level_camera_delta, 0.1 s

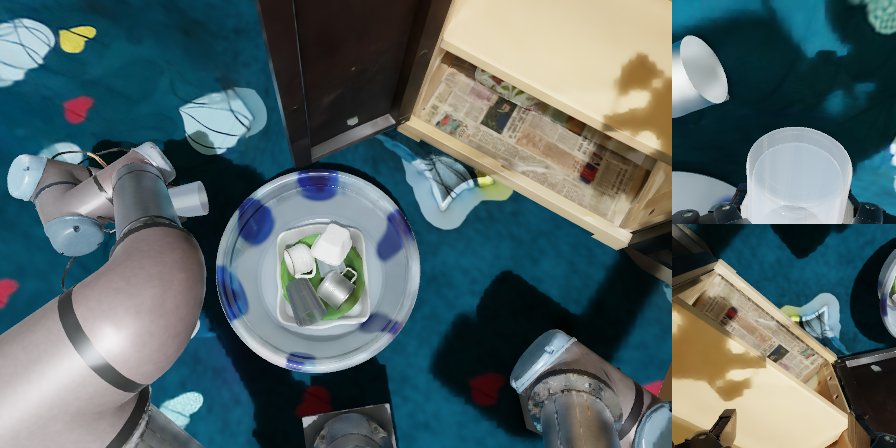R 463 479 237, -10 88 46, -99 -3 -17, 87. L -347 963 292, 55 83 10, -21 2 98, 70. Camera 1101, 0 97 25, 100 0 0

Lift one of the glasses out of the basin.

R500500500500500500501 L467581498500498495460
